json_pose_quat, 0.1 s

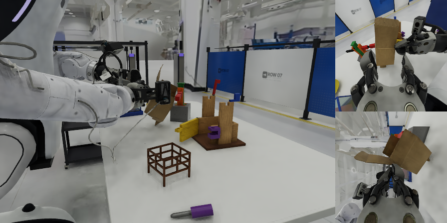R 360 -16 152, 70 72 0, 1 -1 -100, 0. L 322 49 185, 74 -64 -19, -67 -73 -14, 69. Camera 161 -746 267, 33 91 -24, 94 -34 0
{"right": {"position": [0.360, -0.016, 0.152], "rotation": [0.654, -0.656, 0.262, -0.269], "gripper": 0.000}, "left": {"position": [0.322, 0.049, 0.185], "rotation": [0.181, 0.701, -0.319, 0.611], "gripper": 0.069}}

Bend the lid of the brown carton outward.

{"right": {"rotation": [0.655, -0.656, 0.262, -0.269]}, "left": {"position": [0.354, 0.011, 0.227], "rotation": [0.102, 0.736, -0.340, 0.576], "gripper": 0.086}}
